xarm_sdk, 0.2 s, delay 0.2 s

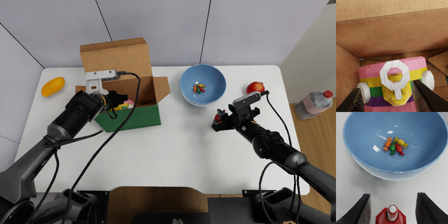R 308 -187 178, 74 29 -60, 37 -93 0, 41. L 338 234 227, 53 8 -84, 14 -99 -1, 46. Camera 1 -3 862, 41 3 -91, 0 -100 -4
right.set_servo_cartesian([307.8, -186.6, 178.1, 180.0, -52.9, 21.7])
right.set_gripper_position(349)
left.set_servo_cartesian([338.0, 233.7, 227.0, -179.3, -32.5, 7.7])
left.set_gripper_position(390)

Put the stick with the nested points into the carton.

right.set_servo_cartesian([310.2, -187.7, 175.4, 180.1, -53.3, 21.6])
right.set_gripper_position(359)
left.set_servo_cartesian([336.8, 230.6, 237.8, -180.2, -33.7, 7.5])
left.set_gripper_position(394)
